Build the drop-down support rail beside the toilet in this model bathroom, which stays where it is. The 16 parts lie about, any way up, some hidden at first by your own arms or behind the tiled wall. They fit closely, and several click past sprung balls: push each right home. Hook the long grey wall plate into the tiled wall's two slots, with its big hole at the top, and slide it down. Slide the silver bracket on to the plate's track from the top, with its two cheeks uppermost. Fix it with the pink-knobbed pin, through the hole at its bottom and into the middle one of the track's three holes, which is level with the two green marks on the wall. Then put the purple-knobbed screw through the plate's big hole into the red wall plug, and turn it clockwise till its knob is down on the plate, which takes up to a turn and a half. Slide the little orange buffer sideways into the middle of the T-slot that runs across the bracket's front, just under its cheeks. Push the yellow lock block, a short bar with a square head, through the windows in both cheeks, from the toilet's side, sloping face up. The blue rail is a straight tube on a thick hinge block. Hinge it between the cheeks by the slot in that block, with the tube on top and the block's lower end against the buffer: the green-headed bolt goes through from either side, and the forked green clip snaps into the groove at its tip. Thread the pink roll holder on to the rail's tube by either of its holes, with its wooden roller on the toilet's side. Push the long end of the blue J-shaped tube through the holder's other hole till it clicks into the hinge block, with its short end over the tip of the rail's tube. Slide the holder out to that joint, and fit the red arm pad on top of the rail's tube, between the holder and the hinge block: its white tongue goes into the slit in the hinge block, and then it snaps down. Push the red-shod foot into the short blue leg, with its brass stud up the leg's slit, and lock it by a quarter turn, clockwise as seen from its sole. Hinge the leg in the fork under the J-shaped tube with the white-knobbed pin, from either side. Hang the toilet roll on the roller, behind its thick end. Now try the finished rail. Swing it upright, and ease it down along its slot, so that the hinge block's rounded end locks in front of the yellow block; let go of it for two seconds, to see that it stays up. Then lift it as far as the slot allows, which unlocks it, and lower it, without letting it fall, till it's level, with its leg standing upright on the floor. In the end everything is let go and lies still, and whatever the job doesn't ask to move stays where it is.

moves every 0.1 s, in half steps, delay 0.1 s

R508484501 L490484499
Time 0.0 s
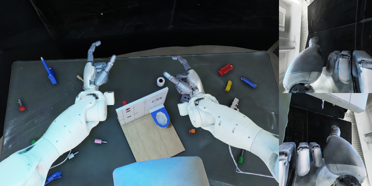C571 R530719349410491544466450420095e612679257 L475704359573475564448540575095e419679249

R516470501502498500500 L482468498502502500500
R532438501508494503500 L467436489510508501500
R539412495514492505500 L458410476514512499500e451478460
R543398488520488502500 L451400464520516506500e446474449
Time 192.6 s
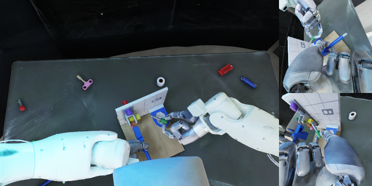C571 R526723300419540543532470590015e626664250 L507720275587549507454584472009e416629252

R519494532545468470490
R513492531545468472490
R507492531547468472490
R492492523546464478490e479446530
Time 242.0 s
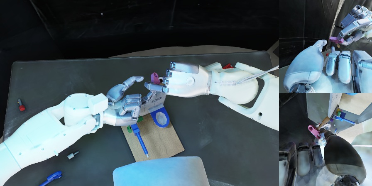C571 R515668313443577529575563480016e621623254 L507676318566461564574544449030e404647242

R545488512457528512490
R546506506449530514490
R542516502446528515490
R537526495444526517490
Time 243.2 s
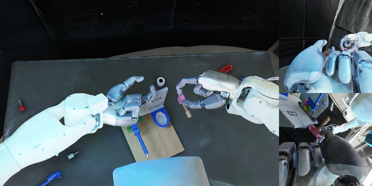C571 R535682307420554474530497405016e633635242 L507676318566461564574544449030e404647242

R511540461440512517490
R510540459440510517490
R508538457440510519490
R504534454440510519490
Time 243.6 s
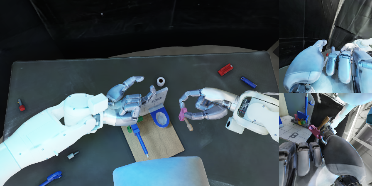C571 R537690298411527462525458412016e635639239 L507676318566461564574544449030e404647242

R504532454438508519490
R500530454438506519490
R498528454440506521490
R496526453440506521490e502524496
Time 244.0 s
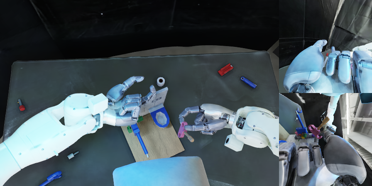C571 R537697289407495462529427438016e636643238 L507676318566461564574544449030e404647242

R494526455442506521490e502524498
R492524455442506523490
R490524457440506523490
R487524461440506523490
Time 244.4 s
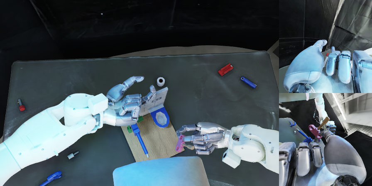C571 R536702279409465476541413473016e635647239 L507676318566461564574544449030e404647242

R485524463442506525490
R481526464442508525490
R481528468442510523490
R479532468442510525490
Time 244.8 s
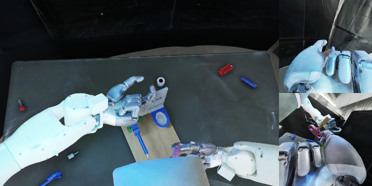C571 R533707272418443503557418509016e632652244 L507676318566461564574544449030e404647242

R477534470442510525490
R472538471442512523490
R470544471444514523490
R464550475444516523490
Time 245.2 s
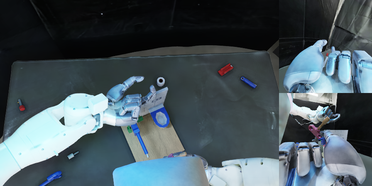C571 R528714267431438537572440535016e626662251 L507676318566461564574544449030e404647242

R458554476442516523490e464580503
R447554485448512520490e462580495
R442556493454512516490
R455534506473508510490
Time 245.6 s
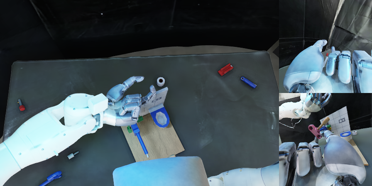C571 R518726264446450568584469544016e618677253 L507676318566461564574544449030e404647242

R469516513490502505490
R485506511e501516486
R496500500e510510483
R502502498
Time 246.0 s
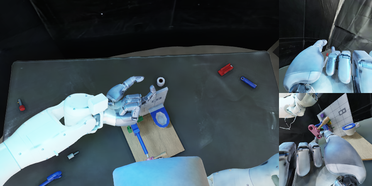C571 R513729266450454573586476544016e613683253 L507676318566461564574544449030e404647242

hold
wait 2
R498500504
R497500508
R497500508
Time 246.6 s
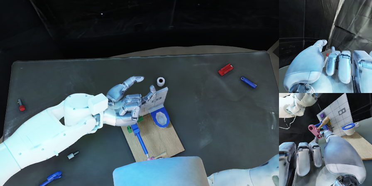C571 R513730266450454573586476544016e614683252 L507676318566461564574544449030e404647242

R495502508e509506485
R495502508500498500490e512508481
R499502506
R497500508
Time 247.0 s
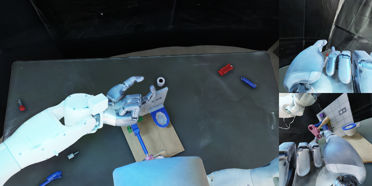C571 R512730268449454573586476545016e614684250 L507676318566461564574544449030e404647242

R497500508
R495500508502498500490
R495500508
R497500508e505506488
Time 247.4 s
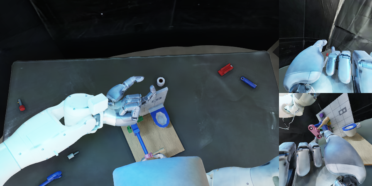C571 R511730270449454572586475545016e614684250 L507676318566461564574544449030e404647242

R497500508e507506487
R500502504
hold
hold
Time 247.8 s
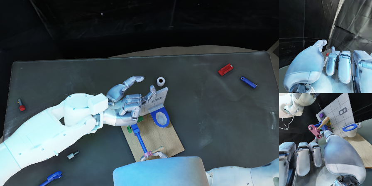C571 R511730271449453572586475545016e615685249 L507676318566461564574544449030e404647242

hold
R495502510
R490502521
R488498527
R485498529
R485500531
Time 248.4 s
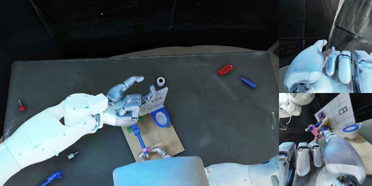C571 R509730275449454572586475545016e613685251 L507676318566461564574544449030e404647242

R485500531
R488500523
R492500517
R495500510
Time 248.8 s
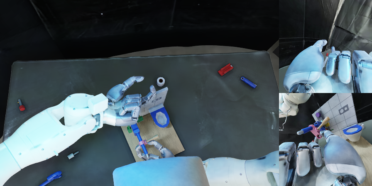C571 R506730281449454572586475545016e611685253 L507676318566461564574544449030e404647242

R498498502
hold
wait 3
R500500500500500500519
R500500500500498500519
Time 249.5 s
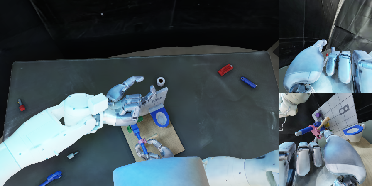C571 R506730282449453572586475545016e611685253 L507676318566461564574544449030e404647242

R500500500500500500515
hold
hold
hold
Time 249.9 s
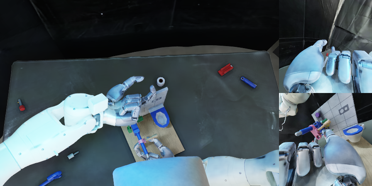C571 R506730282449454572586475545031e611685253 L507676318566461564574544449030e403647241

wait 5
R505504492 L487494491
R509510487 L476486480502500504500
R518518477 L443498465510496519500
R525522468 L414512454519492532500
R529504470502498500500 L396534469523484540500
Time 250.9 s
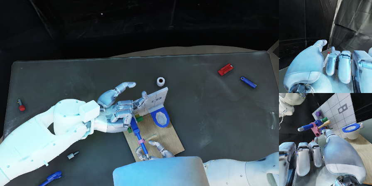C571 R508732278449453572586476545031e612685251 L499675311569464562570553453030e399646231

R530486479504496500500 L393552481524478544500
R546450502520496502500 L393558489524476546500
R563422520536496503500 L392560495522476548500
R565412536550498498500e554446475 L392558497520478548500
